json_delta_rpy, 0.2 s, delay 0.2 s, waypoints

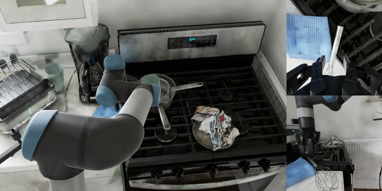R 542 138 125, 1 -4 -100, -35 -94 3, 40. Camera -186 -107 1103, 64 13 -76, 20 -98 0

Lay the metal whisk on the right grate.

{"arm": {"position": {"x": -24.3, "y": 9.4, "z": -20.0}, "rotation": {"roll": 2.0, "pitch": 0.5, "yaw": -11.4}}}
